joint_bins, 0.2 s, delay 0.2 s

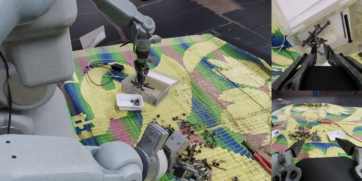R joints -121 49 42 115 33 -2 -7, 295 -318 234, 77 24 -59, 29 -96 -2, 101. L joints 14 -46 57 -67 -127 42 -44, 434 303 65, -6 1 -100, 16 -99 -2, 21. Camera -22 -692 809, 32 74 -59, 92 -40 0

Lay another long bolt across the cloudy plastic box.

128 128 128 128 128 128 128 255 127 129 131 127 131 130 131 57
